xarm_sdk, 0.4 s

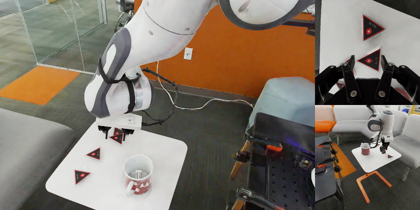R 651 -34 45, 14 7 -99, -89 -43 -16, 61. Camera 312 412 632, 29 -73 -61, -91 -40 5
arm.set_servo_cartesian([650.8, -33.9, 45.1, -171.0, 0.3, -64.1])
arm.set_gripper_position(587)

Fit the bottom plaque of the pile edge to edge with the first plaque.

arm.set_servo_cartesian([653.3, -37.1, 23.2, -172.1, -0.1, -64.9])
arm.set_gripper_position(206)
